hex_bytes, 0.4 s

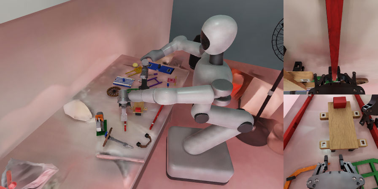R 15 963 1091, -5 71 -71, -100 0 7, 28. L -135 997 986, -4 87 50, -100 0 -8, 12. Camera 1016, 0 66 75, 100 0 0

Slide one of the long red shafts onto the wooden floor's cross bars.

8008008008008008009BA8008017FE7F27FE7FEFFF
